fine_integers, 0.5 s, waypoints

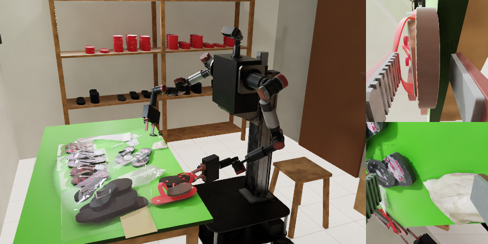R 477 -255 86, 31 58 -75, -67 -42 -61, 62. L 369 268 9, 97 25 -4, -4 -1 -100, 33. Camera 953 1674 868, -33 -88 -34, -94 35 0
47666,-25510,8641,-21786,10463,-400,6168,36938,26809,903,-13504,10415,-10025,3327

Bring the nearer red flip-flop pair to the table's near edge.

47592,-25690,8674,-21766,10473,-417,6102,37114,26792,793,-13299,10290,-10122,1137
